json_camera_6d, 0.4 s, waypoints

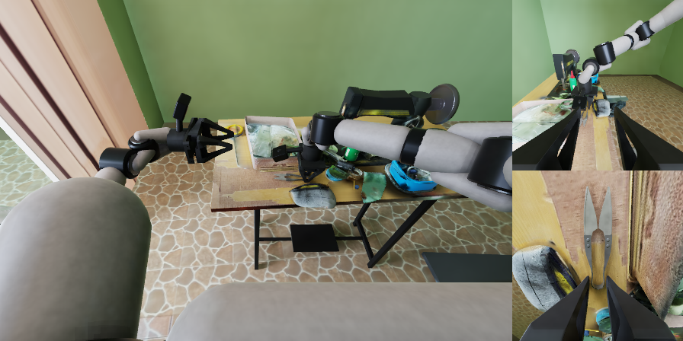R 155 19 699, 0 70 71, 7 -71 70, 23. L -66 -72 539, 100 1 0, 0 71 -70, 45. Base. Camera 527, 0 -70 -72
{"right": {"position": [0.155, 0.019, 0.699], "rotation": [-0.998, -0.046, 0.048, 0.066, -0.711, 0.700], "gripper": 0.023}, "left": {"position": [-0.066, -0.072, 0.539], "rotation": [0.005, -0.703, -0.711, -0.004, 0.711, -0.703], "gripper": 0.045}, "base": [0.000, 0.000, 0.000]}

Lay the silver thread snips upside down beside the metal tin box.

{"right": {"position": [0.155, 0.018, 0.701], "rotation": [-0.998, -0.045, 0.046, 0.064, -0.719, 0.692], "gripper": 0.000}, "left": {"position": [-0.066, -0.072, 0.539], "rotation": [0.005, -0.703, -0.712, -0.001, 0.712, -0.703], "gripper": 0.046}, "base": [0.000, 0.000, 0.000]}
